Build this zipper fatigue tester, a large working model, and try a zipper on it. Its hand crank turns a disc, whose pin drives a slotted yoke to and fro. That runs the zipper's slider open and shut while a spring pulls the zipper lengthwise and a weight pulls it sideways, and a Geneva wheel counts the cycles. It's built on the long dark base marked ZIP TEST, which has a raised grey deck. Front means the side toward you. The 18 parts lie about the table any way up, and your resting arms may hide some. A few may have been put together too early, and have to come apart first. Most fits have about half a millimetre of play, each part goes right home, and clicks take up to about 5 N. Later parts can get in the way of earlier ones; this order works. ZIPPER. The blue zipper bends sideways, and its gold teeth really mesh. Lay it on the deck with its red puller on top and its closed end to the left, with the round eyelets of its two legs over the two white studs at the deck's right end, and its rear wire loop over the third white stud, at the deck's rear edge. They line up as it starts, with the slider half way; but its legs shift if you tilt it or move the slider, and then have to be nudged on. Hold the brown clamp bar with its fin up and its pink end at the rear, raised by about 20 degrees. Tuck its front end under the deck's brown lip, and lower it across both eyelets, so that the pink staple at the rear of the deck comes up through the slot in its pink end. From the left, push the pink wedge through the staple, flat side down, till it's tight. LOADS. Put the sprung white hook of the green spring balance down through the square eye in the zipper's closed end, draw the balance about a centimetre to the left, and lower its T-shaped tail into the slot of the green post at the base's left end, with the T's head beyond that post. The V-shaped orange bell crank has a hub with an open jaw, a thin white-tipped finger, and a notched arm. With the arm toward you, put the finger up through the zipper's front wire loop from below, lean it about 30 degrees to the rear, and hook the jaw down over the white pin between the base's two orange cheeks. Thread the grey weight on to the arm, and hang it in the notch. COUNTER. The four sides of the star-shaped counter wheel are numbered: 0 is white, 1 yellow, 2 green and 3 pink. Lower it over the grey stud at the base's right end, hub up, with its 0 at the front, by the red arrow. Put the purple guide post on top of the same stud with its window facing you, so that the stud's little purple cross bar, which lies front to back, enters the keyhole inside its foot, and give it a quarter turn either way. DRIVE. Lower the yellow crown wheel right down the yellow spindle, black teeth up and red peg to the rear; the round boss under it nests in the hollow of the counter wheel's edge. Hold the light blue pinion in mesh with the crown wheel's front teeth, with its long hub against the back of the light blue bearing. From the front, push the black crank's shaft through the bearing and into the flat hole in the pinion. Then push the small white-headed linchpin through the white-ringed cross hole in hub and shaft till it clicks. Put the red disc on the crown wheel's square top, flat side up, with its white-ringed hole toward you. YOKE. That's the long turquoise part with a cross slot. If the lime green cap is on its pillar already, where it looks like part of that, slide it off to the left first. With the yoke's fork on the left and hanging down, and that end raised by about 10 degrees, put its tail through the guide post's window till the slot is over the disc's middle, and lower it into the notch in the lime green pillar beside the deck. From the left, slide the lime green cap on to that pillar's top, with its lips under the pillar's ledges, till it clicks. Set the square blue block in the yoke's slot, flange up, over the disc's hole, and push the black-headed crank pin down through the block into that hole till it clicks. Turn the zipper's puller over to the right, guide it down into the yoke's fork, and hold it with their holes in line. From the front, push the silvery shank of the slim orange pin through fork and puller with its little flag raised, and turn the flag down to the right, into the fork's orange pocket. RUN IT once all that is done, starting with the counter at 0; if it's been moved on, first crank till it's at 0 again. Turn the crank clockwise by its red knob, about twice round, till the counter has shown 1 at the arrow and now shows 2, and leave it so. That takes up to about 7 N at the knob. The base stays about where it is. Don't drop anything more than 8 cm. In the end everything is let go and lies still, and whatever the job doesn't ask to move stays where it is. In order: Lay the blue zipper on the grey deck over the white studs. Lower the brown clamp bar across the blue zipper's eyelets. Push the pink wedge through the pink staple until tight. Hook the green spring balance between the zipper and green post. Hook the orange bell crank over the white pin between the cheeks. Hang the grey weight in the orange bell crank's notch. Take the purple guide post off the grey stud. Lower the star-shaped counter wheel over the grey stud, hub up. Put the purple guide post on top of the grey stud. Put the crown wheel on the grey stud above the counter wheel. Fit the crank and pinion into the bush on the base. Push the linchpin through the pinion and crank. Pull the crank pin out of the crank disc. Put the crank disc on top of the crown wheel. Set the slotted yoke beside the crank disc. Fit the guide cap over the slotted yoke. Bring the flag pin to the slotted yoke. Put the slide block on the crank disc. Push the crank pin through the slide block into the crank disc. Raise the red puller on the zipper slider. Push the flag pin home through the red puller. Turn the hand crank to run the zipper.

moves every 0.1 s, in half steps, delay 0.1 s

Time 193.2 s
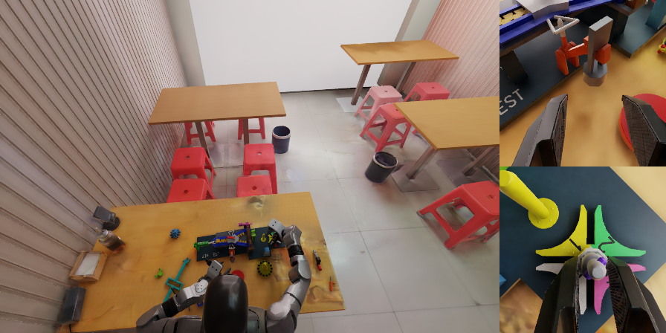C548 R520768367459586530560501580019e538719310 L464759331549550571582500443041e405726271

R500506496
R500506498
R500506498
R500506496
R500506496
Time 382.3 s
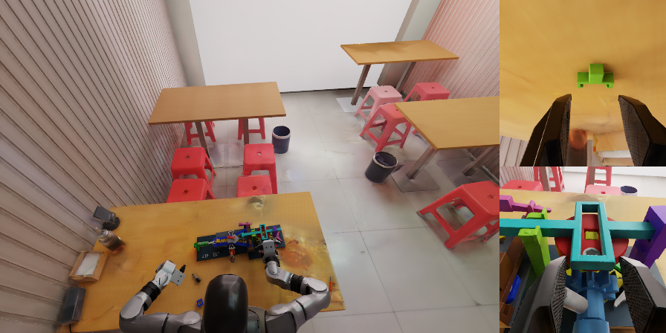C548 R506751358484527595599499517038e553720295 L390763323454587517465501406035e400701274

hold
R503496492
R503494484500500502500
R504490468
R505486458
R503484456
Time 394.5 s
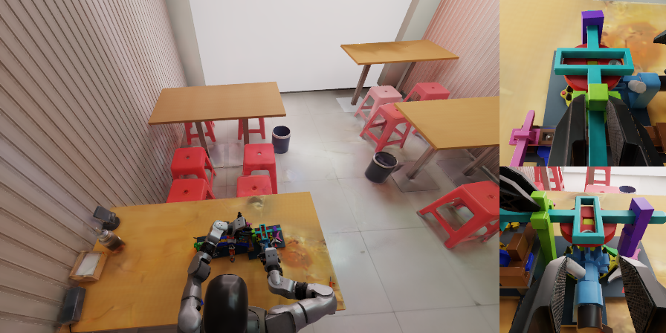C548 R508748348484526595599500516038e556717290 L495745364586549514516500401013e443717313

L518488495502506494490
L519488493502506496490
L519488493502504496490
L519488493504504496490
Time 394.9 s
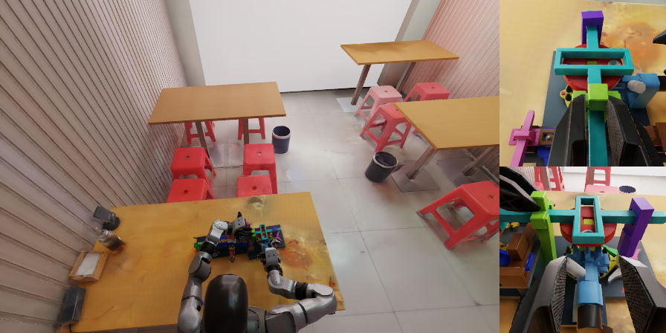C548 R508748348484526595599500516038e556717290 L495745364586549513516499401013e444717313

L519488493504506494490
L519488493504506494490
L519488493502506494490
L519488493502506494490
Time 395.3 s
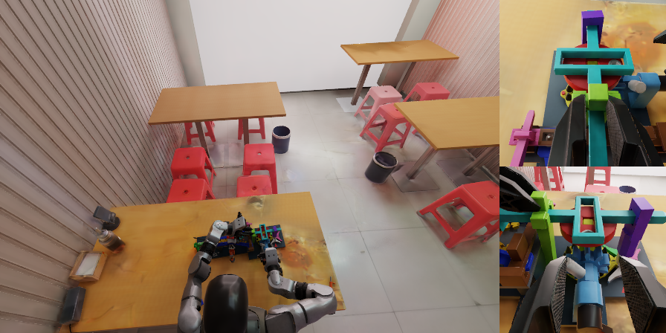C548 R508748348484526595599500516038e556717290 L495745364586549514516500401013e443717313

L519488493502506494490
L519488493502504494490
L519488493502504496490
L519488493502504496490
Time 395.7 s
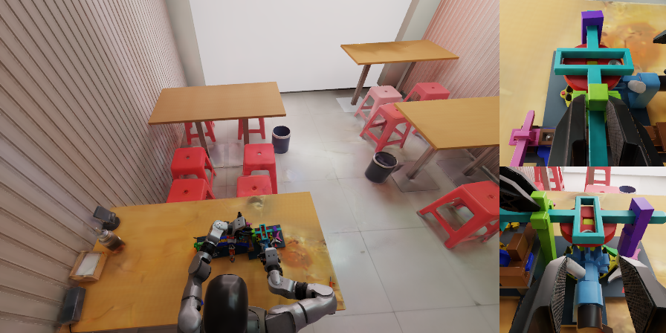C548 R508748348484526595599500516038e556717290 L495745364586549514516500401013e443717313

L519488493502506494490
L519488493504506494490
L506496496502502498490
L494504502500498502490
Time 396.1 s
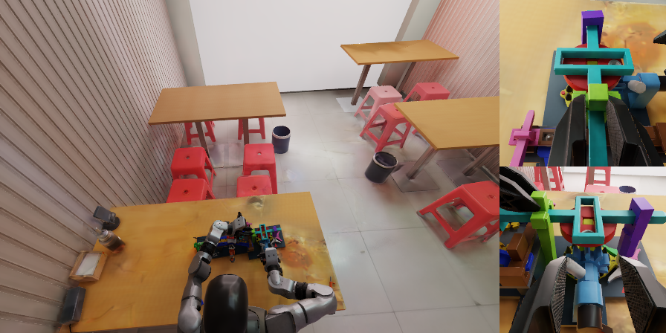C548 R508748348484526595599500516038e556717290 L495745364586549514516500401013e443717313

L496504500
hold
L498502500498500502520
L498502500498500500520
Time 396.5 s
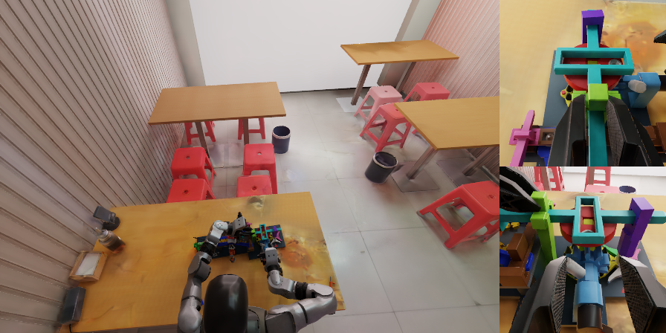C548 R508748348484526595599500516038e556717290 L495745364586549514516500401016e443717313

L498502500498500500514
hold
hold
hold
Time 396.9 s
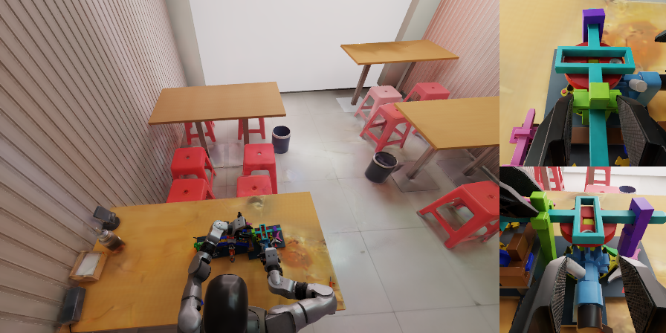C548 R508748348484526595599500516038e556717290 L495745364586550514516500401032e443717313

hold
L494496500
L488492497
L474484496
L462478493
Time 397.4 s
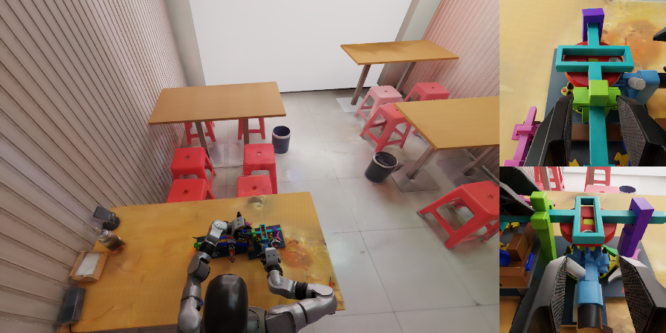C548 R508748348484526595599500516038e556717290 L493744364586550514516500401032e442717312

L462476493
L469476492
L482484495
L492490497
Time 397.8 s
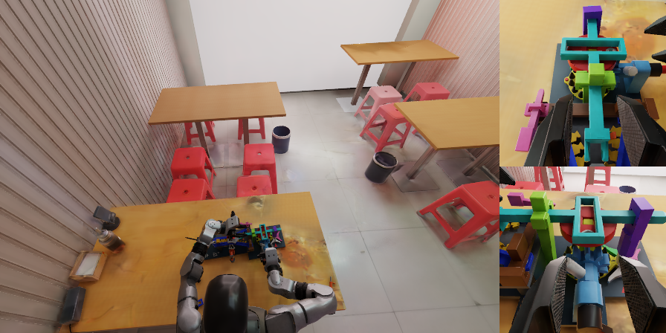C548 R508748348484526595599500516038e556717290 L487741363585550514516500401032e436717312

L498496498
L496496500
L496496502
L496498504
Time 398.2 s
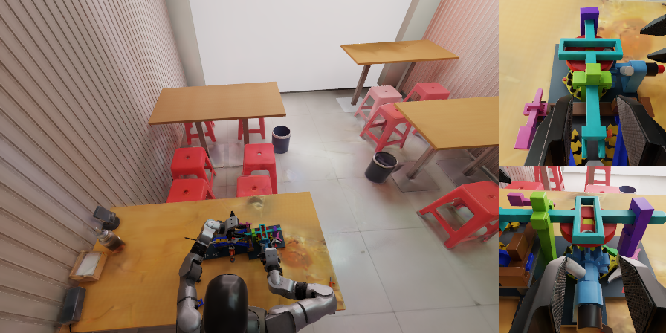C548 R508748348484526595599500516038e556717290 L487740363586550513515500401032e435717311

hold
hold
hold
hold
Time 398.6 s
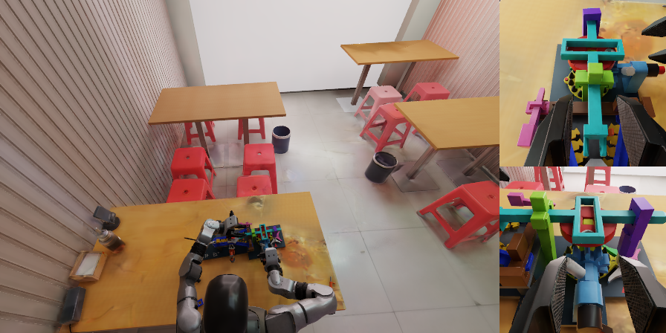C548 R508748348484526595599500516038e556717290 L486740363586549514516499401032e434717311

hold
R499496482499498510500 L493496491502498496515
R501492464499496518500 L485490483503496492515
R523496460498498528500 L448484474506488476507
R545502465498500532500 L414480472507482462500
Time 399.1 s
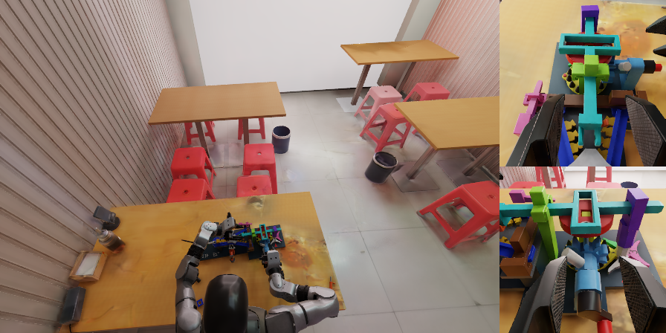C548 R510748344483527595598507516038e558716287 L483741361587546516519498402046e430720308

R579512468498508526500 L386478470515474463500
R601520465497516520500 L380472471522472468500
R618526457495520510500 L374474467527472482500
R624528449494522504500 L372476462531472492500
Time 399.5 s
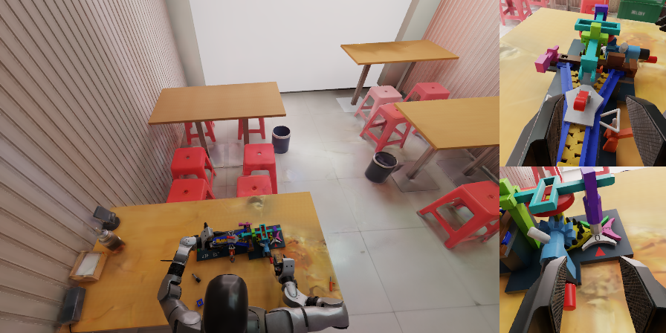C548 R524752337485529595597520510038e561709279 L461742355590529533535498406046e415727293

R627528439492522497500 L375480451532474506500
R625528431490522493500 L380480443531476514500
R624526423489520489500 L398482438530482524500
R622524417487520487500 L413482435528488530500
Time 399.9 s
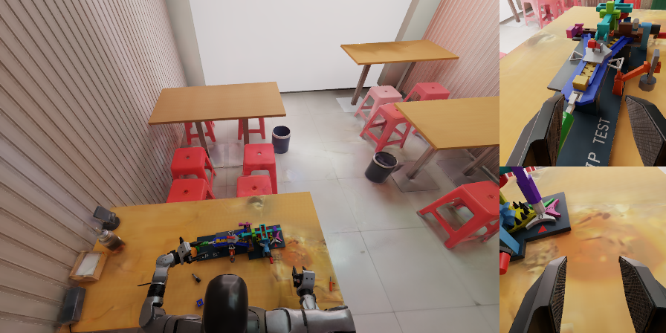C548 R545757326496534594598520497038e562704274 L437743344581528551550512414046e405725275

R617522412485518485500 L441490429521498536500e475440426
R611518412483518483500 L461496429515504537500e481434434
R598516417483516481500 L490510423505512534500
R590516420483516481500e501496466 L506522420500514530500
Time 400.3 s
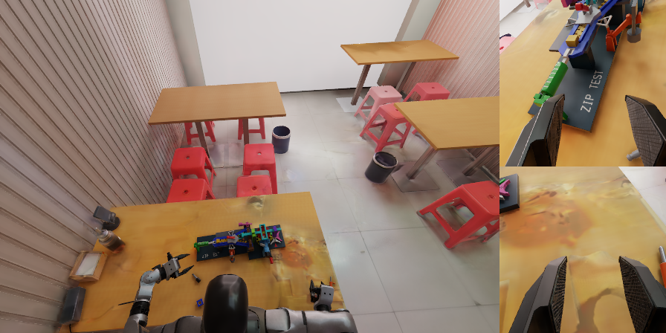C548 R563760312507540591598514486038e562703270 L426744330573541554546528416046e401716260

R575522433485512483500e499502464 L517536411490516525500
R562522452489508485500 L521542405483514519500
R544528479493504489500 L520544397475508514500
R534538480491504491500 L516546393469500510500
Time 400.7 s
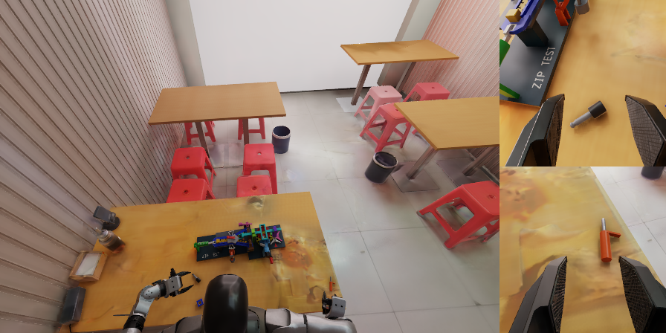C548 R574763303516544588598506479038e562704265 L429752312571556543536524410046e402708250

R521530482490504493500 L505540400465488507500
R515516481490502495500 L495534409465480507500
R511508481490502495500e497492482 L488530439471478508500
R509508483492502497500e498492478 L487530465477480508500
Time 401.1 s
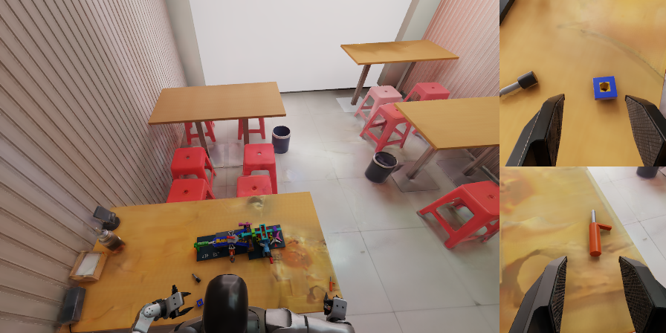C548 R576767302519545587597504477038e562706263 L431759295566566536542506410046e405703241

R505504492 L489522483485488507500
R504502498 L493514485490494503500
R505506482492500497500 L495510488494496502500
R505506482492502497500 L495508488494498502500
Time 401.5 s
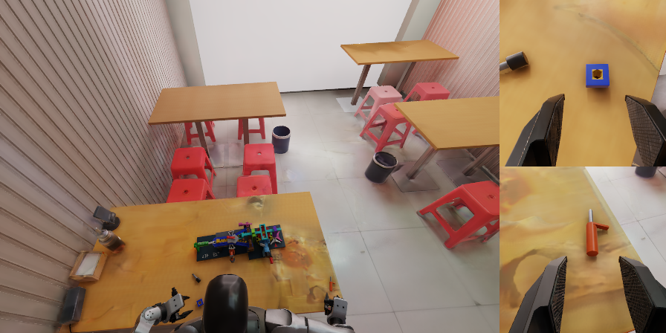C548 R577767302519546587597503477037e562706261 L430761293563569536547502412046e406702239

R503504488 L495508488494498502500
R500502496 L495508488494498502500
L495508490
L497506492
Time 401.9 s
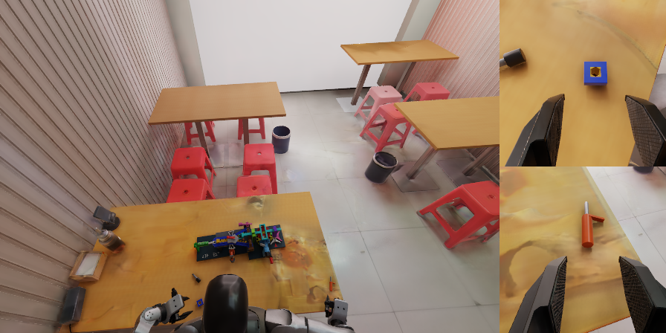C548 R577767301520548586597502477037e562705261 L429761292563570535548501412046e406702239

L498504494
hold
hold
hold
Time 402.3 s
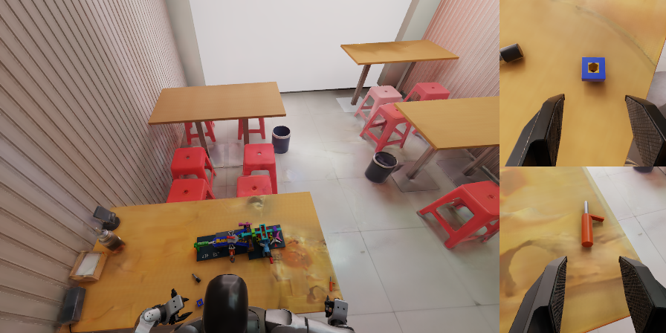C548 R577767300520548586597502477037e562705261 L429762292562570535548500412046e406702239

R501508514500498500487 L512510507500500500491
R504516528500496500487 L523520514500502500491
R507522537500496500493 L533528516500502500495
R509526537 L533534512
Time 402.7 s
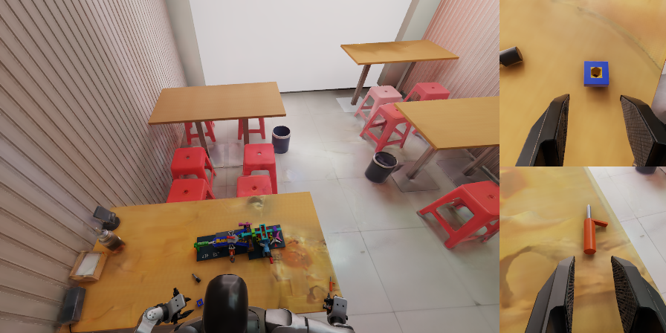C548 R577769304518547586598502478025e562706261 L431764293562570535548501412038e405703240

R509524535e496520494 L529532508
R510520531e497518490 L528530506
R506508523 L518520501
R505500518 L510510499
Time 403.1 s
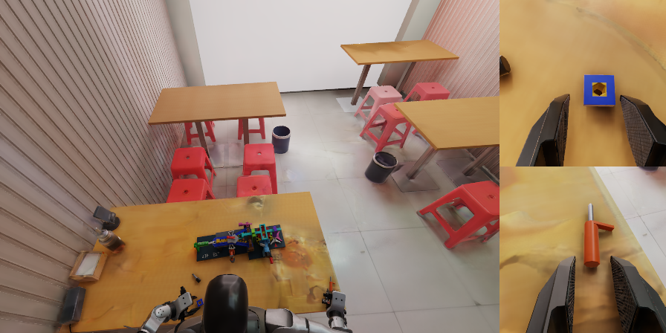C548 R578773309518549586598502479025e561710261 L436769296562570535549501413038e404707243

R501498508 L504504498
R500498506 L504500500
R500498504502500500476 L504500500500502500474
R500498504502500500476 L504498502500502500474
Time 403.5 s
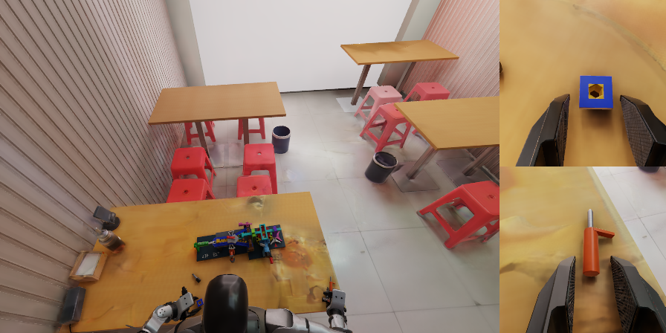C548 R579773310518548586598501479018e561710261 L436770295562570535549500413031e404708244

R500498504502502500490 L502498502500502500487
R500500504502500500490 L502498500500502500489
R500500502502500500490 L502498500500502500489
L502498502502500500489
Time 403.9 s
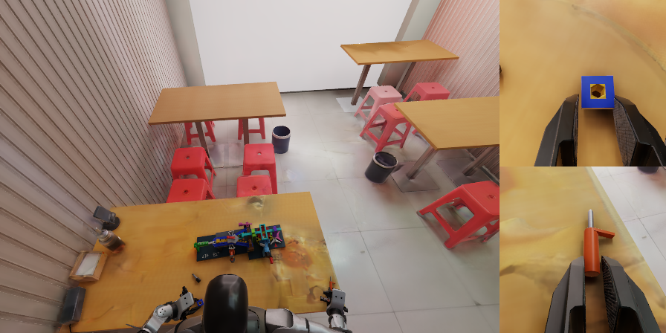C548 R579773310518548586598502478011e561710261 L436770295562570534548500412023e404707244

R500492500 L500492502
R500486500 L498486502
R498470500 L498470502
R500454504 L500458502
